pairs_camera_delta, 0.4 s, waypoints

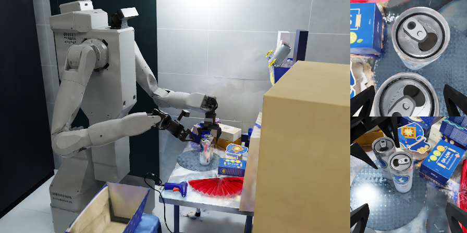R 67 98 1760, 73 44 52, 42 31 -85, 89. L 180 133 1895, -11 96 -26, -98 -6 20, 83. Camera 884, 0 -94 -34

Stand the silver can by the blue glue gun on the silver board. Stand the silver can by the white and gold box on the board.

R: position x=+0 y=-1 z=+1 rotation rx=+0.0 ry=+0.4 rz=-0.3 grip=+1 | L: position x=+0 y=-35 z=+9 rotation rx=-0.5 ry=-0.2 rz=+0.9 grip=+7
